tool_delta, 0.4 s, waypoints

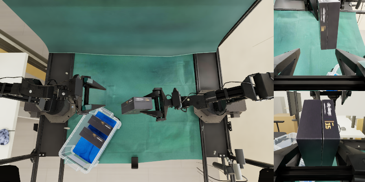R 17 752 127, -99 -13 -9, -9 1 100, 52. L -148 685 151, 87 49 1, 2 -2 -100, 64. Camera 1058, -1 97 25, 100 1 0

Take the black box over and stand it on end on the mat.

R420434444521465499458 L495500496500499500501
